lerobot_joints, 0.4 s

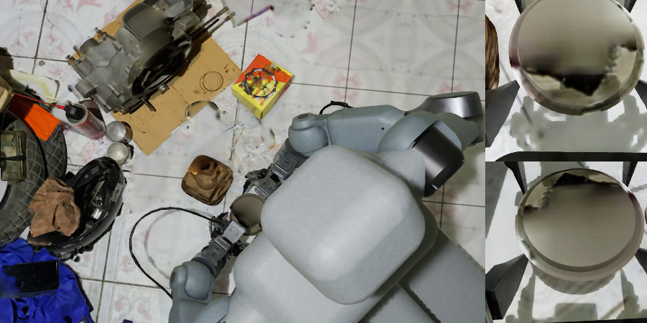R joints -68 55 -18 88 -16 -1 -44, 161 -18 45, -8 64 -76, 99 13 0, 95. L joints 83 -54 6 -93 16 5 35, 151 45 43, 9 -64 -76, -99 -14 0, 98. Camera 78 116 1739, 12 -11 -99, -69 -72 0
{"right_j1.pos": -68.4, "right_j2.pos": 54.5, "right_j3.pos": -17.9, "right_j4.pos": 87.8, "right_j5.pos": -16.5, "right_j6.pos": -1.1, "right_j7.pos": -43.6, "right_grip.pos": 94, "left_j1.pos": 83.3, "left_j2.pos": -53.8, "left_j3.pos": 6.0, "left_j4.pos": -92.6, "left_j5.pos": 15.8, "left_j6.pos": 4.5, "left_j7.pos": 34.6, "left_grip.pos": 97}

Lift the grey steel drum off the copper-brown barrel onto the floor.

{"right_j1.pos": -68.3, "right_j2.pos": 56.4, "right_j3.pos": -18.5, "right_j4.pos": 84.9, "right_j5.pos": -16.9, "right_j6.pos": 1.1, "right_j7.pos": -42.8, "right_grip.pos": 84, "left_j1.pos": 82.6, "left_j2.pos": -55.4, "left_j3.pos": 6.8, "left_j4.pos": -89.8, "left_j5.pos": 16.2, "left_j6.pos": 2.0, "left_j7.pos": 33.8, "left_grip.pos": 87}
